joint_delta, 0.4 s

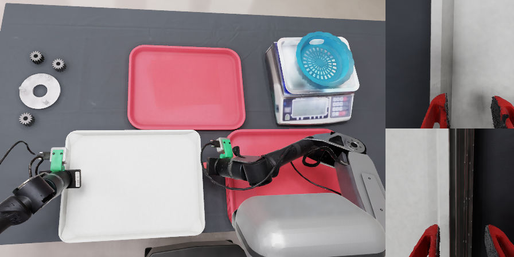R joints 14 161 -49 -47 -85 114, 307 28 99, 24 37 -90, -2 -92 -38, 24. L joints -14 89 -49 34 54 -50, 304 465 100, 32 -3 -95, -3 -100 2, 25. Camera 183 206 1010, 27 -14 -95, -7 -99 13

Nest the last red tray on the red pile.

R516485481506515475501 L478532478470512507501
